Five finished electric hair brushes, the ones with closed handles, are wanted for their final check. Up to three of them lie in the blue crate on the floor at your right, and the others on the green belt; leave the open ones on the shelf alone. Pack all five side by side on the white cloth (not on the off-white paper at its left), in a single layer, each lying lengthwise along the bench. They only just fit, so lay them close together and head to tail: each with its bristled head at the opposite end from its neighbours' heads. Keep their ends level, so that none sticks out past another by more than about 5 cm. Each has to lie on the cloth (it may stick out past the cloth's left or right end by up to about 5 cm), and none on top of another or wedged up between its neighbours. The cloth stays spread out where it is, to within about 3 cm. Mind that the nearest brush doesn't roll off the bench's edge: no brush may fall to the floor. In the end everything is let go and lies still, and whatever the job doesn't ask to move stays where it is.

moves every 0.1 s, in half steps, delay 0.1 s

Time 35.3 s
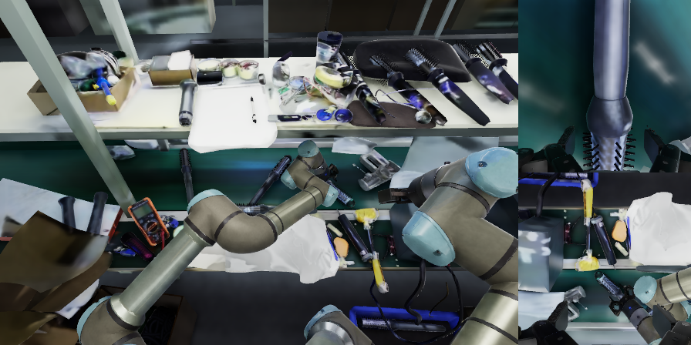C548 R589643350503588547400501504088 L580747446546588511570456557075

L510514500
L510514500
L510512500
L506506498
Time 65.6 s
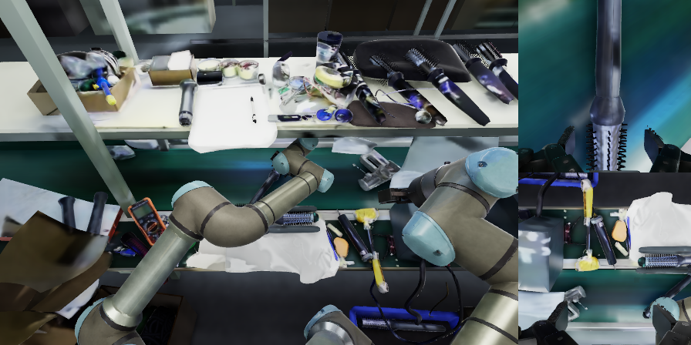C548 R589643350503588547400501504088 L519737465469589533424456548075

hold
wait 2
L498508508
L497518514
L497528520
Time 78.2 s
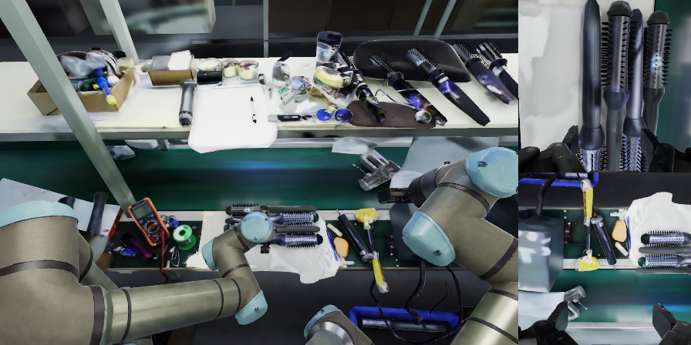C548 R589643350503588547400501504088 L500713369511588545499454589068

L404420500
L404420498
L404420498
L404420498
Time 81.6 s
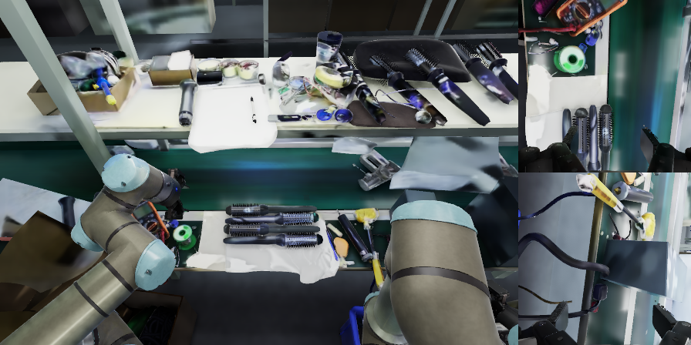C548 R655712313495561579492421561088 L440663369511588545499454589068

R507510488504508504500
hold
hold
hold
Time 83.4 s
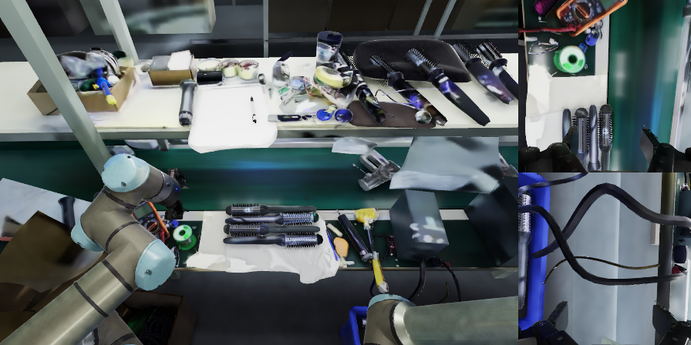C548 R676752301500562578500422562088 L440663369511588545499454589068

R508674494494504500500
R494678500496504500500
R478678507496502500500
R465674514494504500500
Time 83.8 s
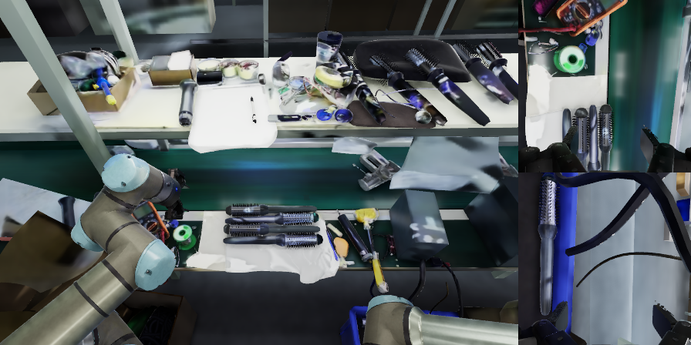C548 R678787299502565576501424565088 L440663369511588545499454589068

R449666518494504500500
R437656523494504500500
R427644527
R423630530496502500500
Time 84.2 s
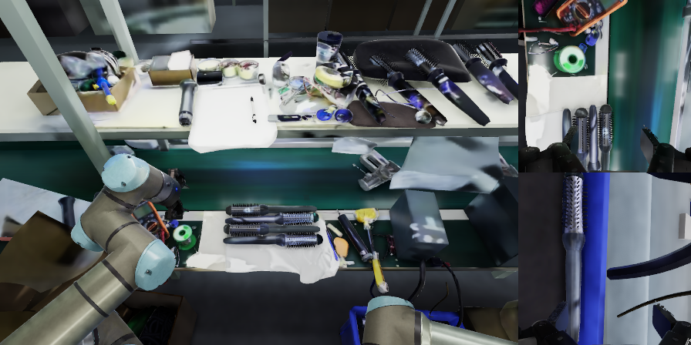C548 R669817303503568573502427568088 L440663369511588545499454589068

R419616532496502500500
R419600532496504500500
R423584530
R431566527496502500500
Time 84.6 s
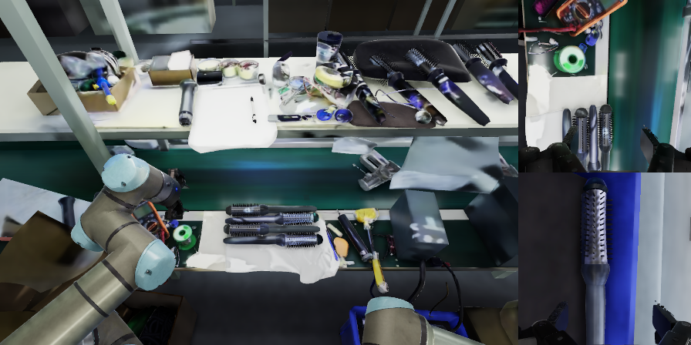C548 R656835308504569572503428569088 L440663369511588545499454589068

R443552521
R457536516
R472522509
R488510505
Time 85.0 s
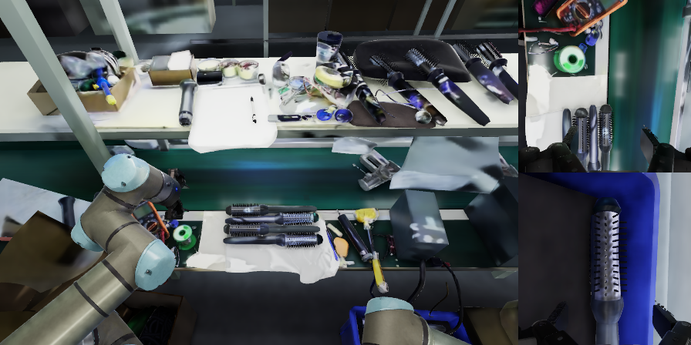C548 R645846312505571571504429571088 L440663369511588545499454589068

R498504500
hold
hold
hold
R502508508500500500478
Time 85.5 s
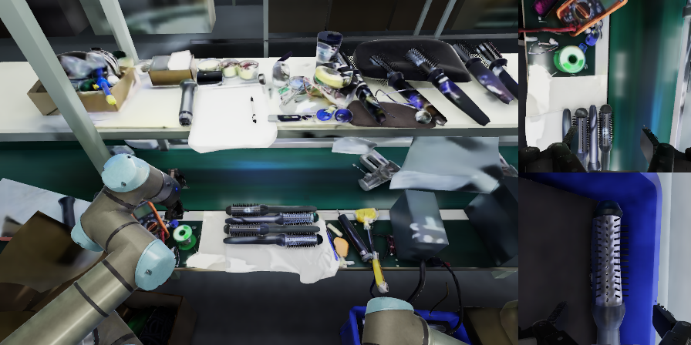C548 R644846313505571571504429571088 L440663369511588545499454589068

R505516518500500500478
R507520526500500500478
R507520528500500500492
R505520526
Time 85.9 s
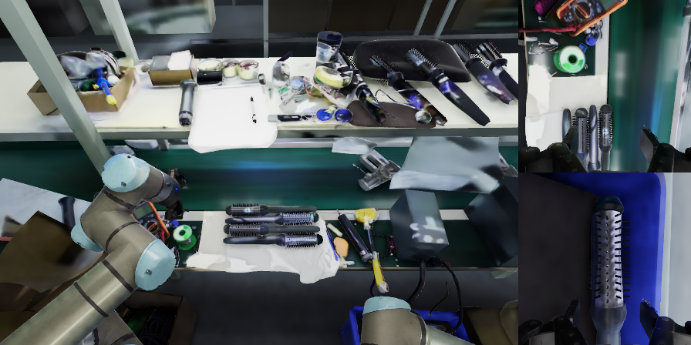C548 R645849315505571570504429571066 L440663369511588545499454589068

R505522526
R503516520
R503516520
R499518520
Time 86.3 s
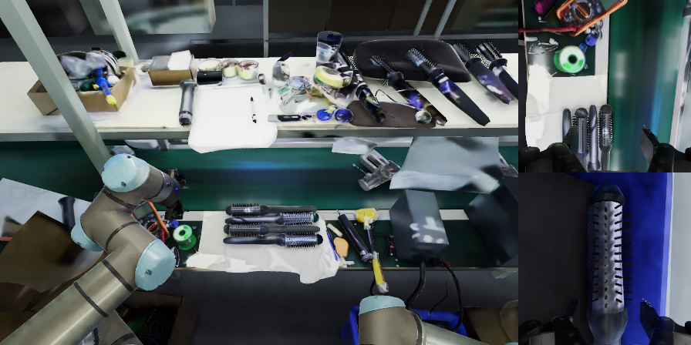C548 R646852320505571570504429571065 L440663369511588545499454589068

R501524524
R499522524
R501516518
R499512512
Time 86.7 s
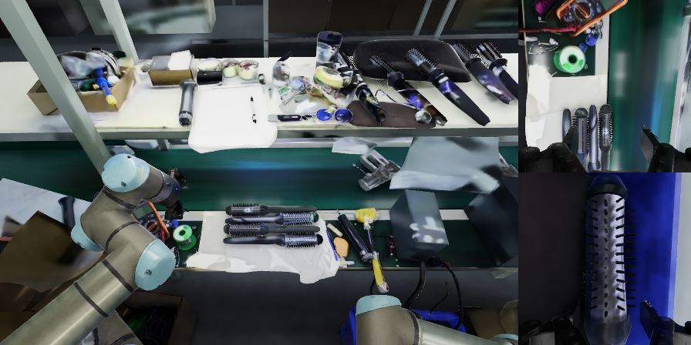C548 R646856323505571570504429571065 L440663369511588545499454589068

R500508508
R498506508
R498504506
R498504506
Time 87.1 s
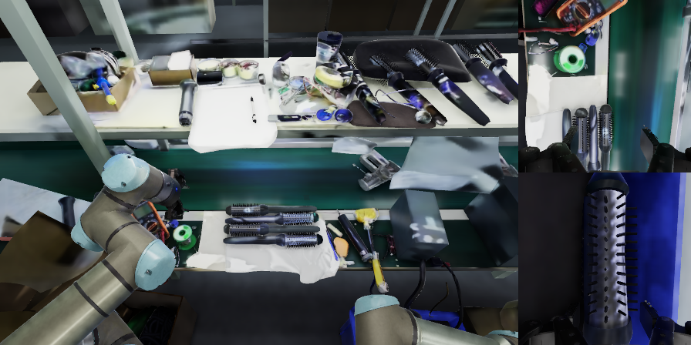C548 R646858325505571570504429571065 L440663369511588545499454589068

R498504504
R498502502
R498500500500500500460
R500500500500500500460
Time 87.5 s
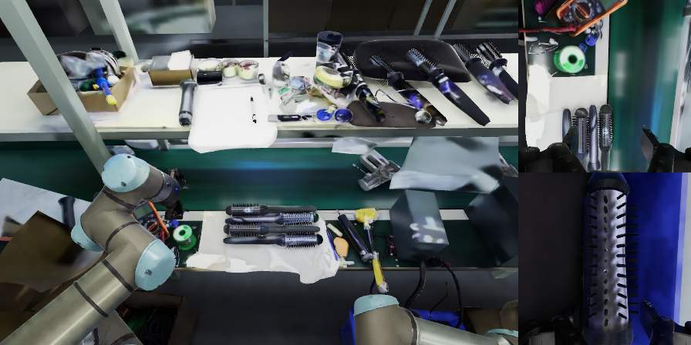C548 R646858325505571570504429571065 L440663369511588545499454589068

R500500500500500500460
R500500500500500500460
R500500500500500500460
R500500500500500500460
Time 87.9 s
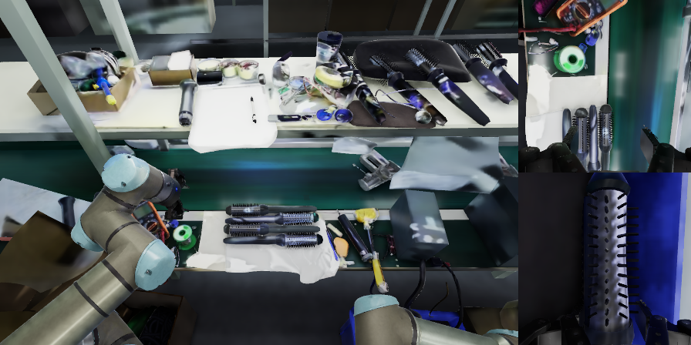C548 R646858325505571570504429571056 L440663369511588545499454589068

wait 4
R500472490
R499444480
R501422472
R503424472
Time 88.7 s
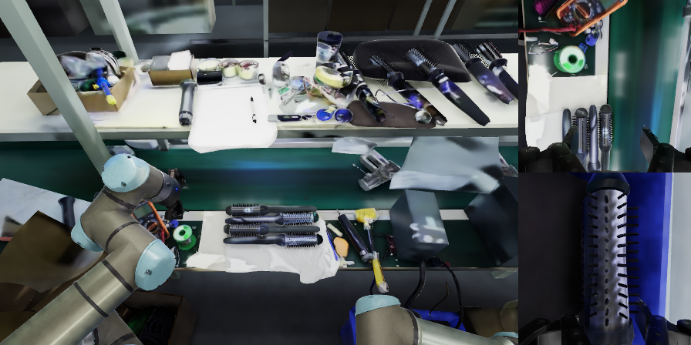C548 R646852323505571571504429571056 L440663369511588545499454589068

R503452482
R502478492
hold
hold
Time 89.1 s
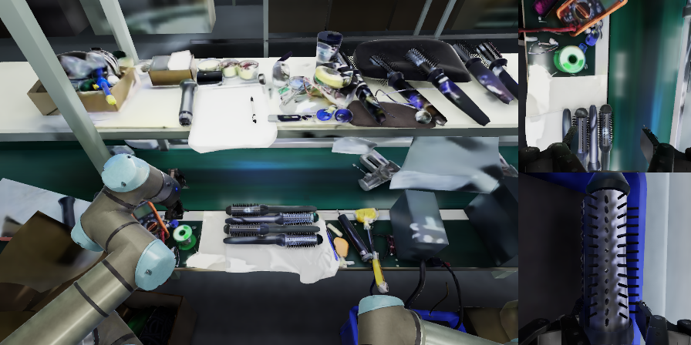C548 R646844320505571571504429571056 L440663369511588545499454589068

hold
R511474475496492498490
R522448451494486498490
R532420422490478496490
R536414416490476496490
R538408410488474497490
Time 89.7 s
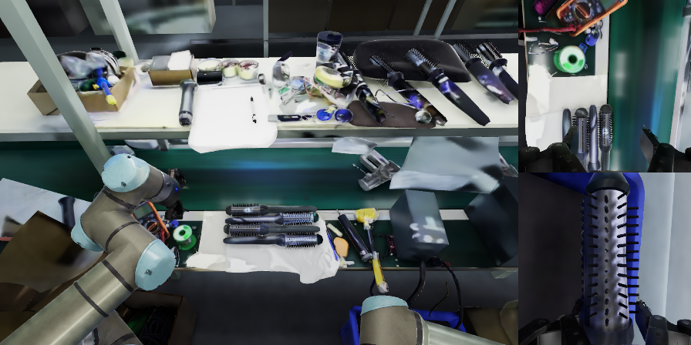C548 R649835311499574568496432574056 L440663369511588545499454589068

R538408410488476499490
R536408410488476499490
R536408410490476496490
R538404414488474497490
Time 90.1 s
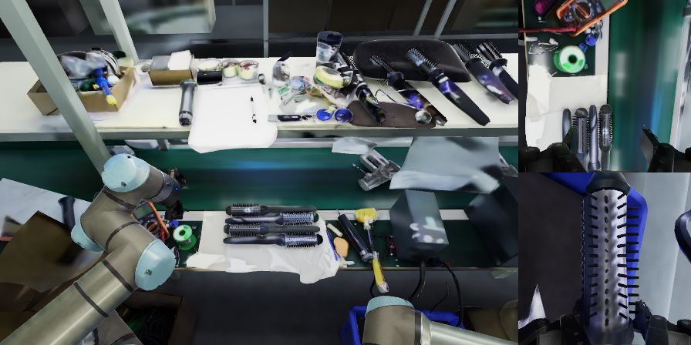C548 R656818295490578561484438577056 L440663369511588545499454589068

R536402418488476497490
R533390436482478495490
R530382451480480491490
R521372483475484489490
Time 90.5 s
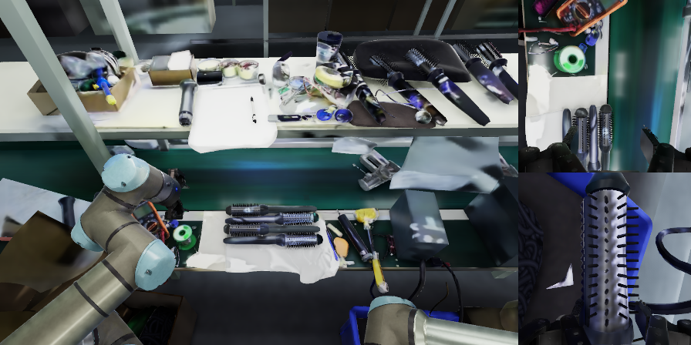C548 R662803283484583554472444578056 L440663369511588545499454589068

R516372501475488487490
R509372524473492487490
R507374530473494487490
R492378542477498489490
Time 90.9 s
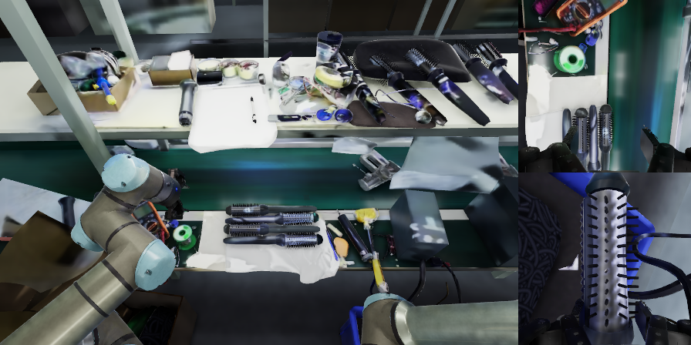C548 R665777282487592536461462584056 L440663369511588545499454589068

R480380547481502489490
R459390556490506492490
R447398561494510496490
R429414567502516500490
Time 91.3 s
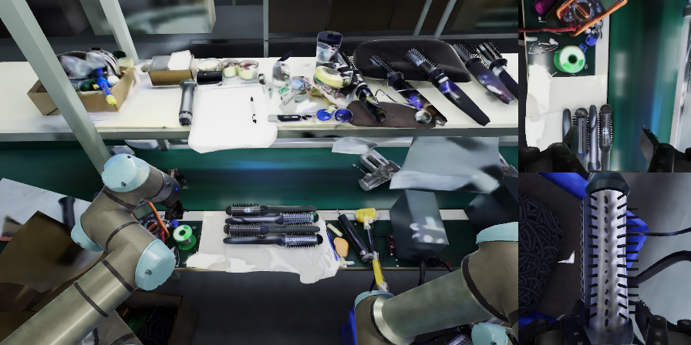C548 R660755291493596526460473588056 L440663369511588545499454589068

R423420572506520500490
R417426574510522502490
R417424574510520502490
R417426572510520502490
